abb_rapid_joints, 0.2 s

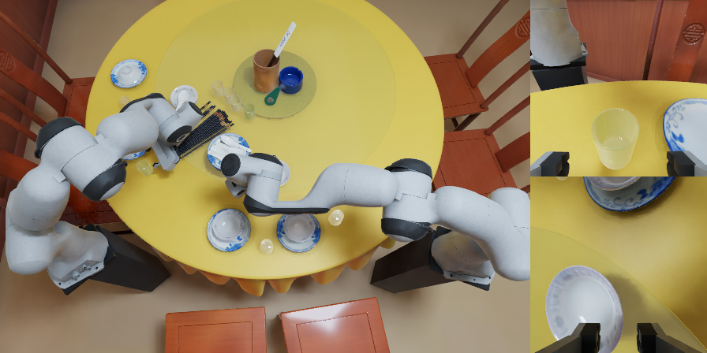R joints 11 60 -11 -56 -7 102 -92, 241 28 123, 22 -29 -93, -52 77 -36, 26. L joints -25 39 35 -117 -1 101 -110, 351 458 81, -40 70 -60, 86 50 1, 69. Camera -225 -5 1264, 39 2 -92, 1 -100 -1
T_ROB_R: MoveAbsJ [11.4,60.4,-11.0,-55.8,-7.3,102.3,-92.3], vmax, fine, tool0;
T_ROB_R: g_MoveTo 26.3;
T_ROB_L: MoveAbsJ [-25.4,39.2,35.0,-117.5,-0.9,100.6,-109.7], vmax, fine, tool0;
T_ROB_L: g_MoveTo 68.9;

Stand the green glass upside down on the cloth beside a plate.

T_ROB_R: MoveAbsJ [10.8,63.8,-11.2,-51.3,-7.9,99.8,-94.2], vmax, fine, tool0;
T_ROB_R: g_MoveTo 29.1;
T_ROB_L: MoveAbsJ [-24.8,40.0,34.6,-116.7,-1.5,98.5,-109.3], vmax, fine, tool0;
T_ROB_L: g_MoveTo 70.1;
